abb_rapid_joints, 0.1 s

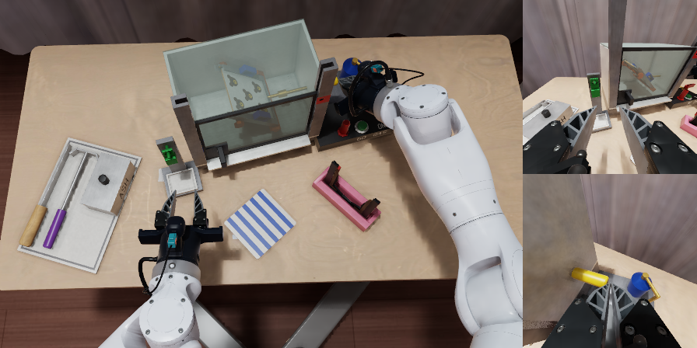R joints -40 -57 42 -55 42 30 21, 668 -190 119, 68 39 -62, 50 -87 0, 0. L joints 99 -51 -55 -131 -43 22 53, 418 132 166, 93 -1 -37, -1 -100 1, 35. Camera 174 7 990, 32 -2 -95, -5 -100 0
T_ROB_R: MoveAbsJ [-40.3,-57.0,41.6,-55.4,41.8,30.2,20.8], vmax, fine, tool0;
T_ROB_R: g_MoveTo 0.0;
T_ROB_L: MoveAbsJ [99.2,-50.8,-55.0,-130.9,-42.8,21.7,53.0], vmax, fine, tool0;
T_ROB_L: g_MoveTo 34.8;

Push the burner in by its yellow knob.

T_ROB_R: MoveAbsJ [-39.8,-56.9,40.4,-55.4,42.4,29.9,20.7], vmax, fine, tool0;
T_ROB_L: g_MoveTo 35.6;
